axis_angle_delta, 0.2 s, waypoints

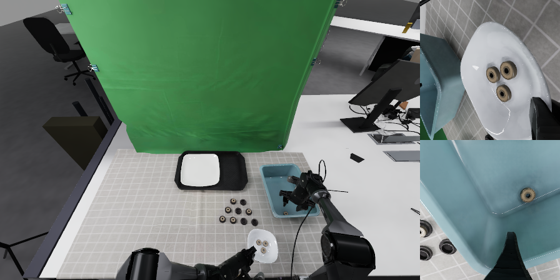R 294 -335 120, -2 3 -100, -41 -91 -2, 52. L 106 -123 83, 40 -63 -66, -37 55 -75, 3. Camera -48 33 923, 69 1 -72, 0 -100 -2

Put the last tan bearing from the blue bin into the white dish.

right position: 1.5 -0.5 -2.5; rotation: 0.02 0.36 0.93 10.8; gripper: 5.2
left position: 0.0 0.1 -0.1; rotation: -0.83 0.47 0.30 0.2; gripper: 0.0
